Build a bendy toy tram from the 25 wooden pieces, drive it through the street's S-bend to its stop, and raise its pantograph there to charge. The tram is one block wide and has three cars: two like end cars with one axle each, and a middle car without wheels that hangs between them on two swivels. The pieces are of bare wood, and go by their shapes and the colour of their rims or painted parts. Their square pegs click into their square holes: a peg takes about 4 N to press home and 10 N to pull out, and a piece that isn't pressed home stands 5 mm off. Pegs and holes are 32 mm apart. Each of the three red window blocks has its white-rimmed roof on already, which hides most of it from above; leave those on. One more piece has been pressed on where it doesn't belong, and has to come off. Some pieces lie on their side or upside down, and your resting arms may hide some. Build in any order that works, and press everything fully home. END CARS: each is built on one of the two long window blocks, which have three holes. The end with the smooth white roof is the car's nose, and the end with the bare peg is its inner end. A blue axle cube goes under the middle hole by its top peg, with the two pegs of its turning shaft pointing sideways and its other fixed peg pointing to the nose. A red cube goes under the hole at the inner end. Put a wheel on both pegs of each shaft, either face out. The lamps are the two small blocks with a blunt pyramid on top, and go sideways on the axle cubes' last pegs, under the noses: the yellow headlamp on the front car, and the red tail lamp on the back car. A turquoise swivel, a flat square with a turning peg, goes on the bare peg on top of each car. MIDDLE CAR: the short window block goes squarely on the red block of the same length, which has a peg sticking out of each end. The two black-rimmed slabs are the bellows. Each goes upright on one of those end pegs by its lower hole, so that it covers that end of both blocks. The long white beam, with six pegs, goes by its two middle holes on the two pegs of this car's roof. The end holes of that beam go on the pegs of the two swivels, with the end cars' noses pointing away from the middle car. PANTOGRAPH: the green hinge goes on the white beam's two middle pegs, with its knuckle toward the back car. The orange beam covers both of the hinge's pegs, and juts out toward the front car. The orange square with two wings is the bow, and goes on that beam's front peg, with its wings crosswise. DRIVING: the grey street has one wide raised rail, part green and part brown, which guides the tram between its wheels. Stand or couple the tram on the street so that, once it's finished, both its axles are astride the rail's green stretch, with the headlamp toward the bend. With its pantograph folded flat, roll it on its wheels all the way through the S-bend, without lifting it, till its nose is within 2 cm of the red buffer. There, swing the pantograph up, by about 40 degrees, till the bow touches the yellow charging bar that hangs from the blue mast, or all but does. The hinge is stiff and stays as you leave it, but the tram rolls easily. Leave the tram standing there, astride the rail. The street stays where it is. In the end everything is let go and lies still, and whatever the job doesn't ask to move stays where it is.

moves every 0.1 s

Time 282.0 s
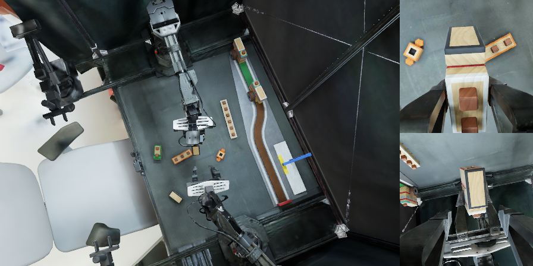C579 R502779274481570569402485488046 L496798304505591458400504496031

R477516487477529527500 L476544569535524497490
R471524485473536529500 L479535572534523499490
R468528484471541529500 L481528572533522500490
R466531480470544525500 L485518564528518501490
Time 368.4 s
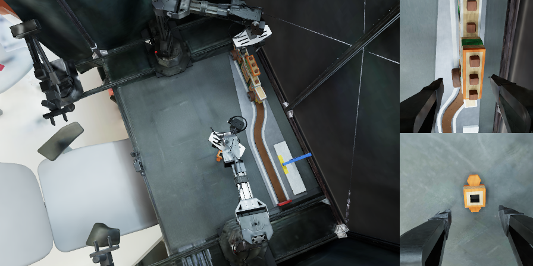C579 R528819296500600502588501452046 L555788395505600495593497536047

R501509494497499499500
R501509494497499499500
R500507495
R500504496
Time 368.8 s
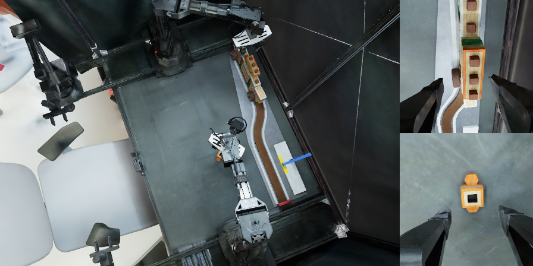C579 R529821295500600500588500452046 L555788395505600495593497536047

R500502498
hold
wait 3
R500511500
R500522501
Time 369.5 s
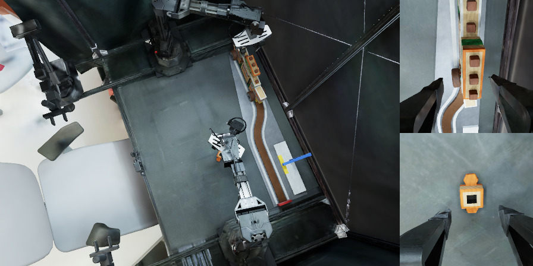C579 R529823295500600499588499453046 L555788395505600495593497536047

R501530500
R501533500
R500529500
R500525500
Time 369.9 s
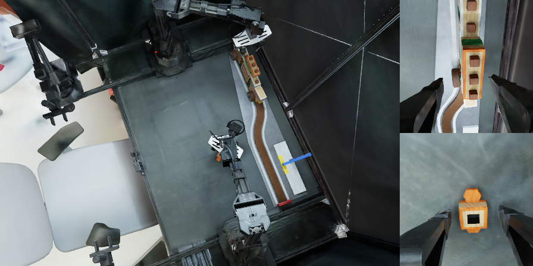C579 R529834295500600499588499453046 L555788395505600495593497536047

R500515500
R500507500
R500502499
hold
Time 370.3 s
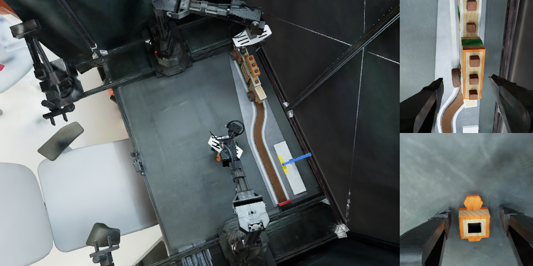C579 R529836295500600500588499453046 L555788395505600495593497536047

R500501500500500500460
R500501500500500500460
R500501499499500500468
R500500499500500500470
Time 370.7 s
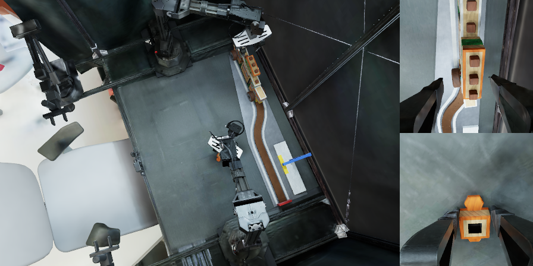C579 R529836295500600500588499453030 L555788395505600495593497536047

R501500500500500500470
R500500499500500500470
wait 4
R500489500
R501477500
R501473498499492497490
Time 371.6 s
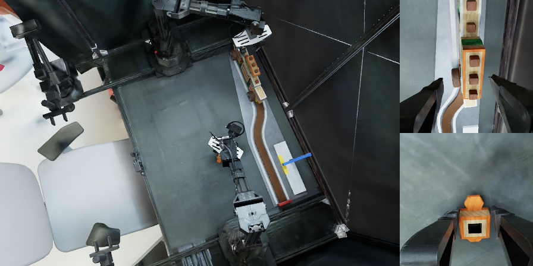C579 R529834293501600497589497454030 L555788395505600495593497536047

R501472501500483495490
R503478498497469491490
R504483495495459487490
R506486496492452485490
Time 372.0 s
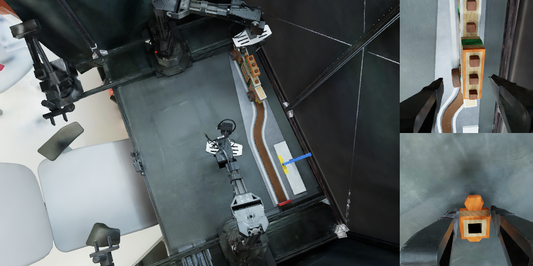C579 R531829290515599492599484495030 L555788395505600495593497536047

R507488498490449483490
R508489500487448482490 L495503481494510503500
R509490502485448481490 L491505462489521507500
R508487505483450481490 L483505439481533510500
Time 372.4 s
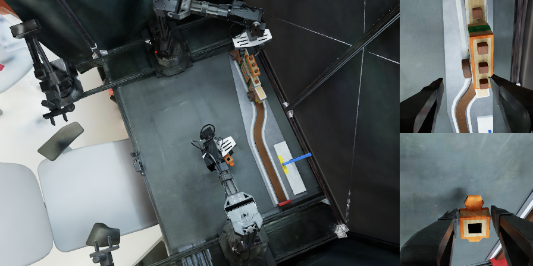C579 R534826289540591493575472561030 L553788388500599486598503520047

R507485507481450480490 L477505424475541512500
R505482510479452478490 L471499418470545511500
R502479512479453477490 L468495418467545510500
R498476514477454476490 L464489420463545508500
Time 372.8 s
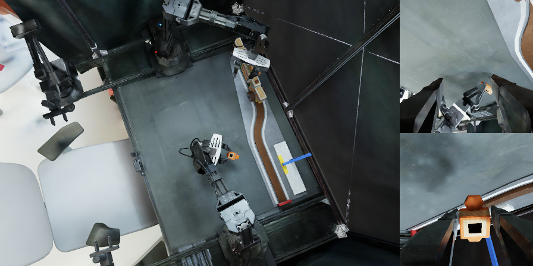C579 R535821291564577501516485597030 L543787360473587460592511462047

R495474516476455475490 L463485423460545507500
R491471516475458472490 L463482430458544505500
R487468517474460470490 L464481436456542504500
R481466517473462468490 L467485443453539502500
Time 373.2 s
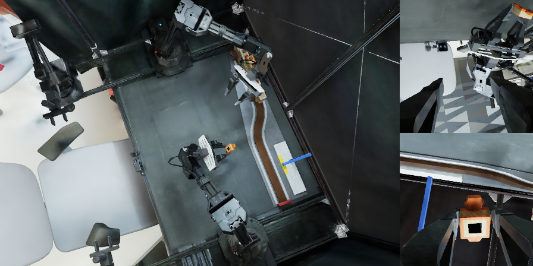C579 R531813296582555518464525590030 L530781337442560445558482420047

R477464516473464466490 L470488449450536502500
R472462515473467463490 L476500456448531501500
R467460513473469461490 L480510460446528500500
R464460509475474461490 L484522466448522500500
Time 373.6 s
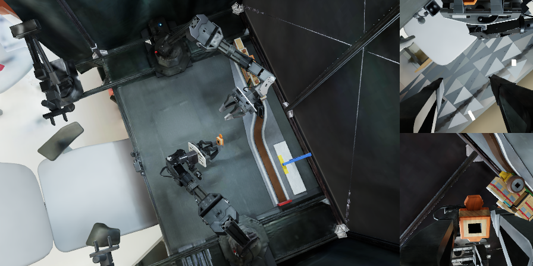C579 R521802300588527539455573552030 L522783322420525445525431432047

R462461506478478463490 L487528471450517500500
R468468504484485469490 L487524477460510501500
R472473501489489475490 L488516481469505501500
R484482501495495486490 L486503482480502501500
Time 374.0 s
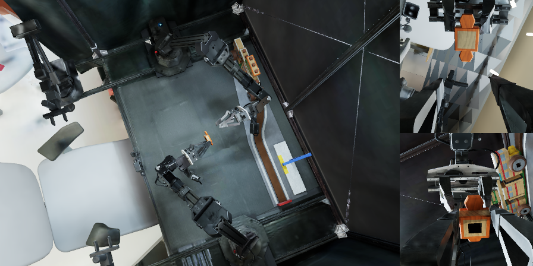C579 R511794300585506552477594526030 L517791315414502450517407467047

R493489501499498494490 L483494483487500500500
R498493502 L487493488493500500500
R499494502 L492494494496500501500
R500494502 L496494498497500501500
